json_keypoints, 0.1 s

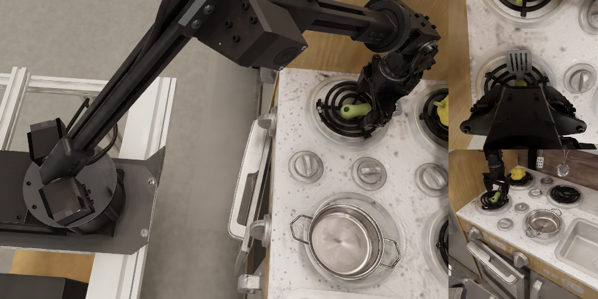R 372 180 48, -1 0 -100, 6 -100 0, 51. Camera 177 -125 567, -2 39 -92, 100 6 0
{"arm": {"points": [373.2, 179.4, 168.2, 369.7, 214.8, 48.2, 374.2, 144.4, 48.1]}}

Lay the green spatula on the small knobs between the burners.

{"arm": {"points": [371.7, 178.9, 158.9, 369.6, 215.0, 39.2, 374.0, 144.5, 38.7]}}
